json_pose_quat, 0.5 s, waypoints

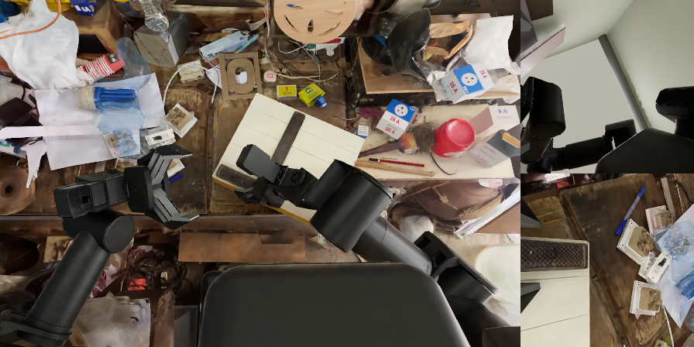R 343 69 67, 29 60 -74, 90 -43 0, 53. L 275 143 289, -11 -91 40, -90 -8 -42, 96. Camera 151 37 792, 28 0 -96, 0 -100 0
{"right": {"position": [0.343, 0.069, 0.067], "rotation": [0.191, -0.790, -0.497, -0.304], "gripper": 0.053}, "left": {"position": [0.275, 0.143, 0.289], "rotation": [0.475, 0.258, -0.485, 0.687], "gripper": 0.096}}

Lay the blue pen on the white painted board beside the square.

{"right": {"position": [0.340, 0.057, 0.081], "rotation": [0.191, -0.791, -0.497, -0.302], "gripper": 0.054}, "left": {"rotation": [0.475, 0.258, -0.486, 0.687], "gripper": 0.095}}
